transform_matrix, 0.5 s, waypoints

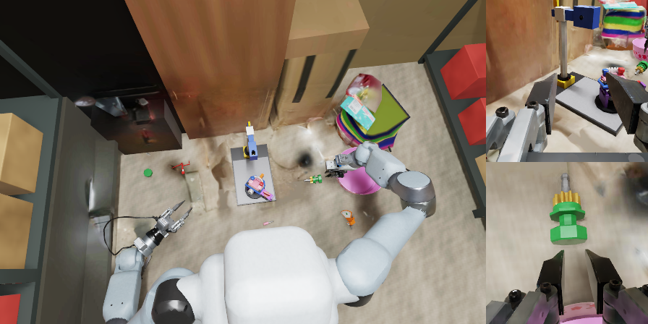R 441 -401 87, 3 32 -95, 100 -5 1, 19. L 315 263 286, 66 -74 -11, -74 -67 0, 43. Camera 51 38 1493, 34 -2 -94, -11 -99 -1
right matrix: 0.046 0.998 0.031 0.441 0.945 -0.054 0.324 -0.401 0.325 0.014 -0.946 0.087; gripper: 0.019
left matrix: 0.070 -0.744 0.665 0.315 -0.082 -0.668 -0.739 0.263 0.994 -0.003 -0.108 0.286; gripper: 0.043

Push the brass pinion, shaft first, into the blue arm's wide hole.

right matrix: 0.033 0.999 0.012 0.437 0.947 -0.035 0.320 -0.381 0.321 0.001 -0.947 0.029; gripper: 0.062
left matrix: 0.070 -0.744 0.665 0.316 -0.082 -0.668 -0.739 0.263 0.994 -0.003 -0.107 0.286
